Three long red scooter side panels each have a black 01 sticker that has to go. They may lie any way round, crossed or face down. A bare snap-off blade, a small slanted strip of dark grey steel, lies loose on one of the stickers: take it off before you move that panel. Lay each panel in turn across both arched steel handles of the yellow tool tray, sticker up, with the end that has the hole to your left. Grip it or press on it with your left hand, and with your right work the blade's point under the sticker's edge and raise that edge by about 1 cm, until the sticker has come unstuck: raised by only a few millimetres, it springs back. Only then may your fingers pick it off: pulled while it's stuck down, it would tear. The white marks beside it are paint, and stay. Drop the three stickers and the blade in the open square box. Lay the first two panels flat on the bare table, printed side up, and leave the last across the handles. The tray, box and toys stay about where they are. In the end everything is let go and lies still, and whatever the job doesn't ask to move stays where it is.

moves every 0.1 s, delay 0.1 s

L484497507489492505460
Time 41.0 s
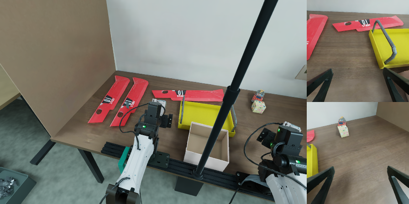C542 R639647350559544568576500434094 L506650392526552582596497472094

L469493514478484510460
L457485525472480512469
L453477534475479513487
L449482541474481513494
L447486545474482512500
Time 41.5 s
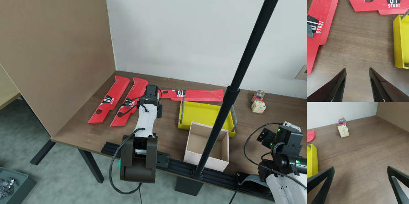C542 R639647350559544568576500434094 L492651400499585553600504497042

L446489550477484511500
L446492552481487509500
L446493553485489508500
L446496553486490507500
L448502551489492507500
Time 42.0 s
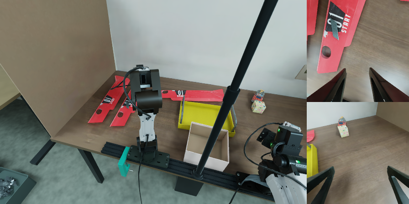C542 R639647350559544568576500434094 L471652420483597518598515512042

L449507551491493506500
L461517535494496505500
L471525522498498504500
L482524512500500503500
L487520508
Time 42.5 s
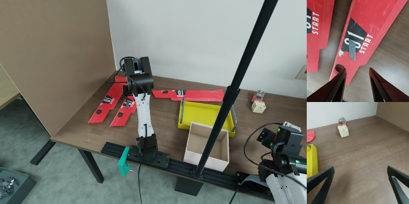C542 R639647350559544568576500434094 L458661434479597508597520517042

L491517502
L492515499
L493511498
L494508498
L495506498
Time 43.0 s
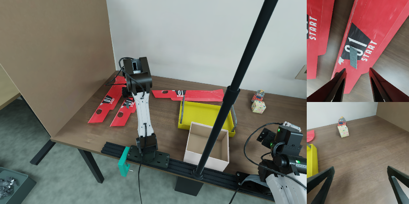C542 R639647350559544568576500434094 L457664435478597509597520516042

L495505498
L495505498
L495505498
L496504498
L497502499
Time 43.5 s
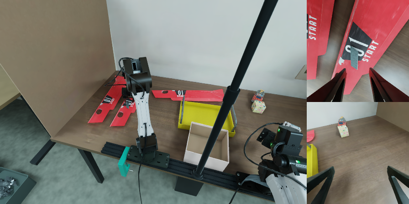C542 R639647350559544568576500435094 L456665434478597508596521516042

hold
hold
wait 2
L497507499500502501494
L494514497499504503494
L494517495498504502500
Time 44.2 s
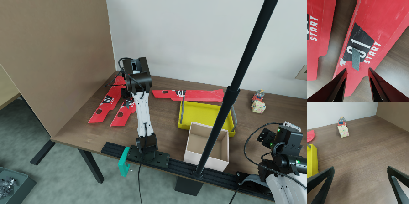C542 R639647350559544568576500435094 L455667435477597509596522516038

L495516495497503502500
L496513498
L497512500
L498508499
L499504498
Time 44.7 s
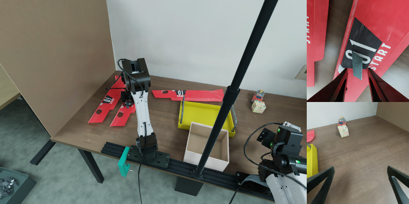C542 R639647350559544568576500435094 L453673434475596508596524512036

L499503498
L499503498
L500503498
L500503498
L500503498
L500502498
L500502498499500499464
L500502498499500499464
L498501498499499500485
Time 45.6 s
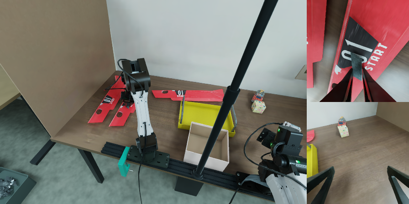C542 R639647350559544568576500435094 L453673435475597508596524512016

L498501498499499500485
L498501498499499500485
L498501499
hold
L499501499
L499500499
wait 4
R484493510495492510460 L497483504505500502490
R467485520490485520460 L496466508510500504490
R453476531488479529471 L512455510516507503490
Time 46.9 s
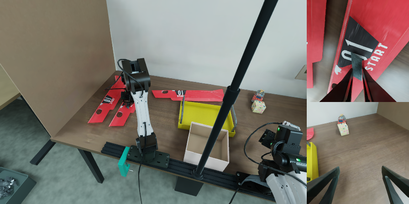C542 R638647351555550567577499437065 L453673434475597508596524512016

R447471537490479534490 L529445514522515502490
R444472540490481538495 L553448516526526499490
R441473542489482540500 L573457515526534497490
R439473544489484541500 L584465509524539495490
R438472545488486542500 L586468506523541495490
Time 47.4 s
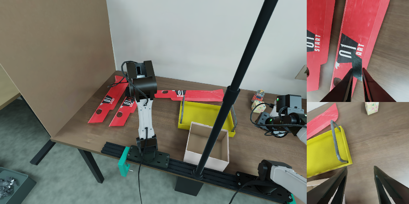C542 R622638365512580559586522454045 L465661436477590536597526498016

R438472545487488543500 L586466504525542495490
R439471546486490543500 L587464501526543495490
R439472546485491543500 L587463496527543496490
R439469546485493543500 L587462493527544496490
R440469546484494543500 L586461487528544497490
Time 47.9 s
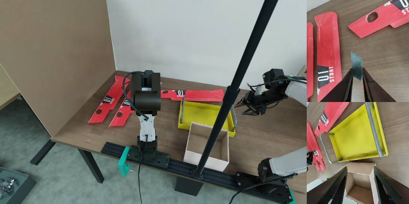C542 R601630386458584534570554454045 L498651436509572569584532456016

R440469545483494543500 L585461483528544497490
R441468546483495542500 L584460477529544497490
R441467546482495543500 L582459473529543497490
R442471540483496539500 L580458467530543498490
R443476535485497535500 L578458463530542498490
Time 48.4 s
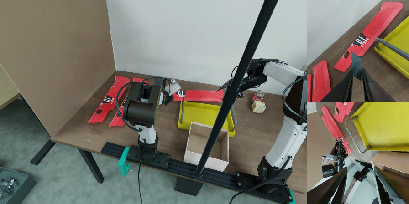C542 R584624405424563514546568443045 L525641430544546577560549437016

R450485519489498525500 L575457458531541498490
R458492509493499517500 L573457455531541498490
R470495502495500510500 L551467464522530498490
R479501496492500506500 L530479475512519499490
R487500495493500504500 L516489483506511499490
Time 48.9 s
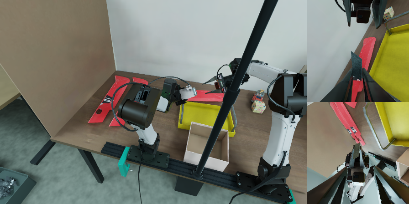C542 R568623413411546508532572439045 L548630419574521564534571438016

R492498496496500504500 L513488486505509498490
R494498497497500504500 L512488487504508498490
R495497496498499504500 L512488488503508498490
R495495496499499503500 L509488490503506498490
R495495496499499503500 L506489494503504498490
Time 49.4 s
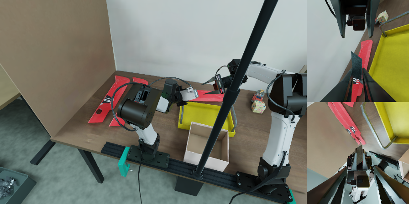C542 R567624413411545507530570435045 L551629416578520559529572437016

R495496496499499503500 L503491497502502498490
R496496497 L501495499
R498496498 L500496501
R500496499 L500497501
R500497500 L500498501
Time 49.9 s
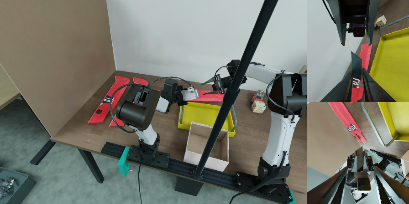C542 R566624412410542506529570434045 L552627415580518557528573438016

R500497500 L500498501
R500498500 L500498501
hold
hold
hold
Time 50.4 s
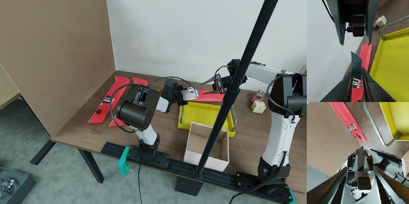C542 R566623412409542506528571435045 L552627415580518557529573438016

hold
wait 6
R492503499
R484506497
R479508495
R480509495496501498500
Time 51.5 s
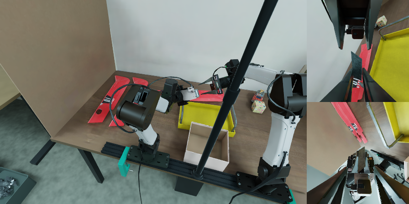C542 R561624412409541506529573438045 L552627415580518558529573438016

R484510499495502498500
R486511501496502498500
R492509501496502498500
R498507501496502497500
R502506502498502497500
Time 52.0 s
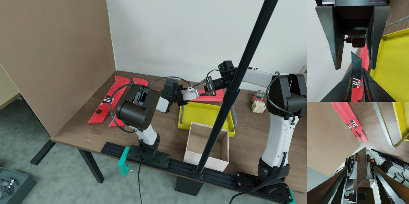C542 R555626411409541505529572436045 L552627415580518558529573438016

R502505503499502498500
R502505502499502498500
R502505502
R502504501
R502503501
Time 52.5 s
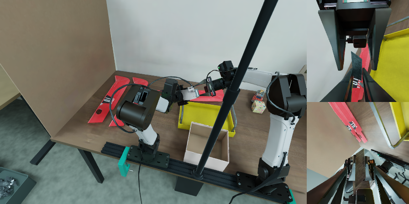C542 R555627411410542506529570435045 L552627415580517558529573438016

R501502501
hold
hold
R501500501500500500460
R501500500500500500460
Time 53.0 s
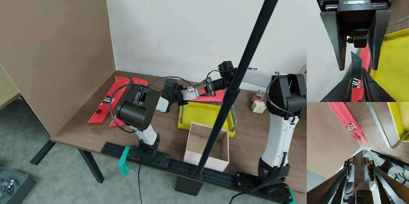C542 R555627411410543506529570435034 L552627415580517558529573438016

R500500500500500500478
R501500500500500500485
R501500500500500500485
R500500500500500500485
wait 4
L500500501501500500540
L500500501501500500540
L500502500500500501540
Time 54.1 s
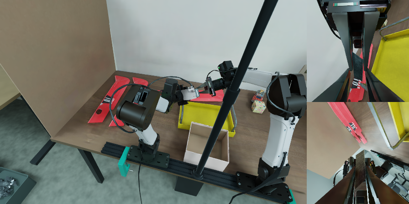C542 R555627412410543506529570435016 L552626415580516558530573439054

L499504500499500501540
L499504500499500501532
L500504500499500501512
L499504500
L499504500
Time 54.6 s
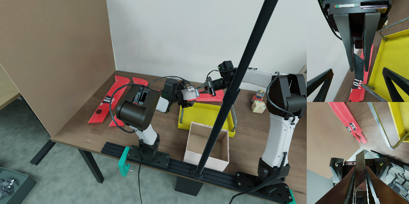C542 R555627412410543506529570435016 L552626415580516558529573439093

L500503500
L489500492
L479497485
R509497499 L471496488495497499500
R518493499 L468505494488494499500
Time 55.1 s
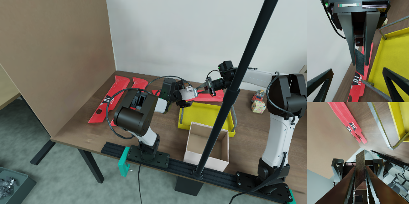C542 R555627411410543505529569434016 L546624413578518560531573439093

R526490499505499499490 L472518512477488499500
R533484503513499498490 L477518528471483497500
R545483500524498494490 L478513542469478496500
R556483495532497489490 L474515548468474496500
R564487490536495484490 L471517549468471496500
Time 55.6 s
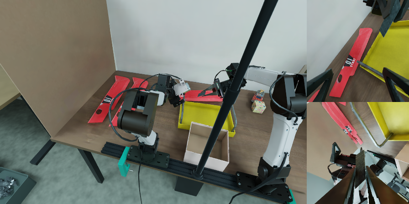C542 R568627408412547508532569435016 L537632423565542563542549423093

R567496485536494481490 L469518549469469497500
R566504484535492478490 L467519549470467498500
R566506482534491476490 L465520549471465498500
R566505481533490474490 L463521549473463499500
R566504480531489472490 L461522550474462500500
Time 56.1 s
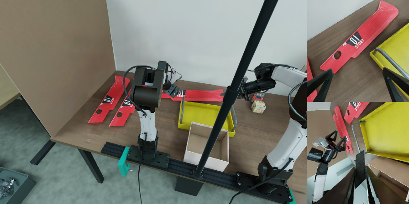C542 R598625400426561529553579468016 L523643445538574556573513433093

R566504478528488471490 L459523550476461502500
R565504476526487469490 L457524551478459503500
R565504474523485468490 L457528550481460504500
R564504472521484467490 L457531549483461505500
R564504471518483466490 L469536537489471504500
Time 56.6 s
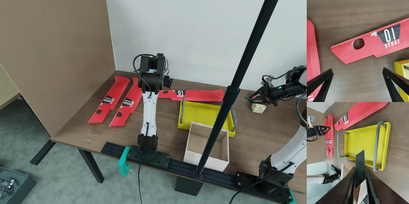C542 R622625390445573542577563492016 L510653463512591540594502467093

R563504469515483465490 L481539528496481502500
R562503467512482465490 L490535515498489501500
R561503465510481465490 L494528512500494500500
R560503464507480466490 L495520509500496500500
R559502463504480466490 L496515507500497500500
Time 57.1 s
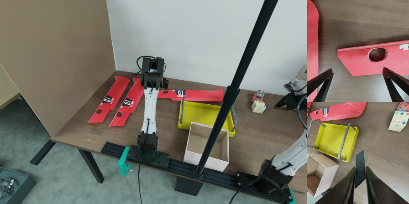C542 R648625377472582549596526512016 L505666471503594535599503484093

R539501475502484475490 L496512505500497500500
R520498487501488484490 L496509505500497500500
R506496496501492491490 L496507504500497500500
R504496498501495495490 L496506503
R504496499501497497490 L496507502
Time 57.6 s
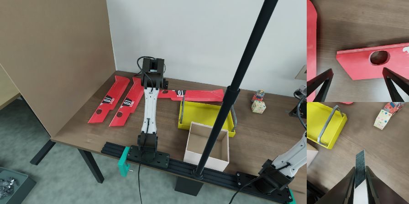C542 R659627369484587547596503526016 L504667472503593535599503485093

R504497500 L496507502
R504496501 L496506502
R503496501 L497503501
R502496502 L498500502
R502498501 L500499501
